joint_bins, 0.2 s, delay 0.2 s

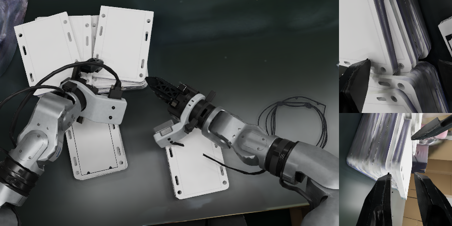R joints -56 -39 77 7 -27 7 -12, 341 27 88, 60 75 -28, 18 21 96, 24. L joints -48 58 -46 -2 26 12 -51, 357 140 70, 49 -24 -84, -76 35 -55, 75. Camera 159 5 869, 16 -1 -99, -6 -100 0

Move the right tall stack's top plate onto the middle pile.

127 131 128 131 128 128 128 77 128 128 127 128 128 128 127 239
